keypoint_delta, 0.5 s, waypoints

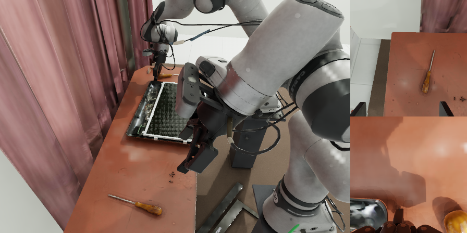R -116 786 1208, -21 93 -31, 20 35 92, 0. L 15 398 323, -50 87 0, 6 3 100, 89. Camera 811, 0 67 75, 100 0 0

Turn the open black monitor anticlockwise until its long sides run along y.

R501502502499497494501500502
